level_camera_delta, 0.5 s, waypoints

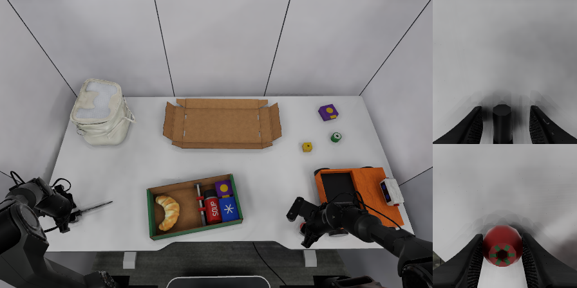R 282 838 168, -9 99 6, 59 0 81, 32. L -457 841 211, -2 100 2, -38 -2 92, 40. Camera 856, 0 87 49, 100 0 0

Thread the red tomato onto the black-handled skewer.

R501501500500500500495 L502502498500500499495
